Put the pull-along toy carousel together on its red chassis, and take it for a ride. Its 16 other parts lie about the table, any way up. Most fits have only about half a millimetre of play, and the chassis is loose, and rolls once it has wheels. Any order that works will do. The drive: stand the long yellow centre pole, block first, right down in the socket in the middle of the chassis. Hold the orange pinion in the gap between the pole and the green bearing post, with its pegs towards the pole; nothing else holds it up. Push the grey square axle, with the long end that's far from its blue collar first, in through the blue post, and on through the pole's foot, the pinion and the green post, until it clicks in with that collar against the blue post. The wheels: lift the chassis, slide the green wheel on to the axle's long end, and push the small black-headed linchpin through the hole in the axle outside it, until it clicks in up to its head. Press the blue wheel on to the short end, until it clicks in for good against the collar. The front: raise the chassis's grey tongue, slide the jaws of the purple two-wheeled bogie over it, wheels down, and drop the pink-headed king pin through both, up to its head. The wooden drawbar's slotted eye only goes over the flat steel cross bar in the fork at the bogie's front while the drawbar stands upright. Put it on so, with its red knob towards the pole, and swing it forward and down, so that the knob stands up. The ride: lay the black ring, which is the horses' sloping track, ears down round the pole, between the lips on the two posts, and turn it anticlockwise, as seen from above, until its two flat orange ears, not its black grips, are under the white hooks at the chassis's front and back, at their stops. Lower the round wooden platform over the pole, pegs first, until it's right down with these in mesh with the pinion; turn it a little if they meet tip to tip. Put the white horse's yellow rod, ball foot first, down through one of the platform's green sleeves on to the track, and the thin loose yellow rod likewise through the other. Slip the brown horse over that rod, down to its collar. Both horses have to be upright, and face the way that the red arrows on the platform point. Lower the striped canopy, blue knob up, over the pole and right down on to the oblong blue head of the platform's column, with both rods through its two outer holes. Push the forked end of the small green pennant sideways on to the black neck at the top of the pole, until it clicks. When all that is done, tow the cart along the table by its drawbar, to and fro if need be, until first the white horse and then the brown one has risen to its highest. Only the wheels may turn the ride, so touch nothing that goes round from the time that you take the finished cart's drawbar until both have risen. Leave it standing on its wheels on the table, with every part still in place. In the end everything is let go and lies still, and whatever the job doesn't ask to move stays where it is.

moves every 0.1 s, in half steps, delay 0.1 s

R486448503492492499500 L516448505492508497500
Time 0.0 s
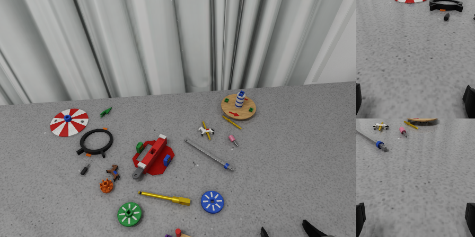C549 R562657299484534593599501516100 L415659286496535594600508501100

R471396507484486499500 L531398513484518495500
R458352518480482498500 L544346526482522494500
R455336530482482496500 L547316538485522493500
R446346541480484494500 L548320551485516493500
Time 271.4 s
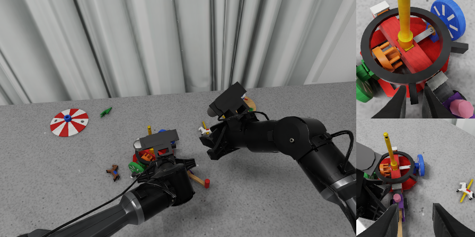C549 R520620343451571551574503567048 L489649338484576563596496529015

R589556647499564494500 L510484475500506496500
R591550641505562494500 L507512487
R592544635511558495500 L505522492
R589538625514552495500 L505522492
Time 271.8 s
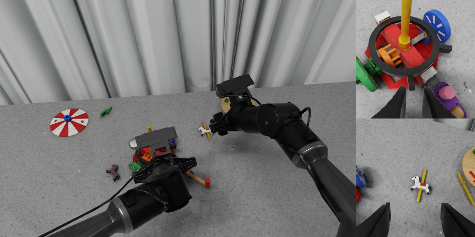C549 R530631363470574560591504541050 L490644336488575565596493527015

R586532616516548496500 L505522492
R577522604518540496500 L505518494
R572516593520536496500 L504514496
R565508580522528498500 L504510496
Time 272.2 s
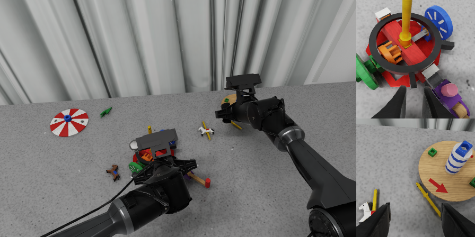C549 R542643380488574566599502516050 L490646335487576564596494526015

R558502572522524498500 L504506498
R549492561522518496500 L504504498
R541486554520514496500
R534476543521508494500
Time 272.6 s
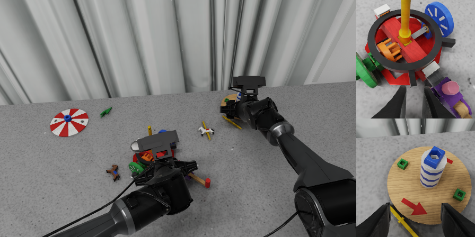C549 R549651391497571570600503501050 L490647335487576563596495526014

R531470535519506494500
R524462522517502494500
R517456516517498494500
R515452511515498491500
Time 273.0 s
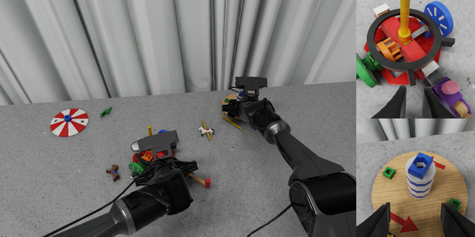C549 R552654395500569572600504496050 L490647335487576563596494526014

R513452509515496491500
R513454507513498491500
R513456507513496491500
R510458505513498493500
